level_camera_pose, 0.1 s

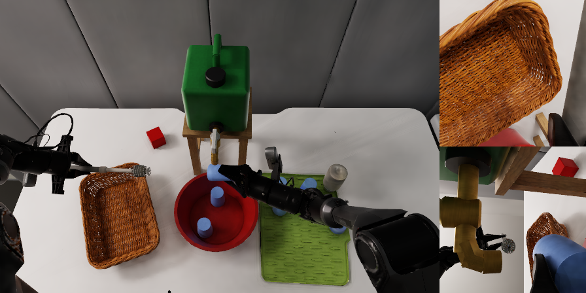R 1 698 365, -84 21 50, 24 97 -2, 38. L -371 727 398, 40 87 28, 7 -34 94, 14. Camera 896, -2 84 54, 100 2 0
R500675341416521550524597498038 L407682349540587528507466594014

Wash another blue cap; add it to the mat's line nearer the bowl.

R508676345426531559540592502000 L407682349539587528507466594000
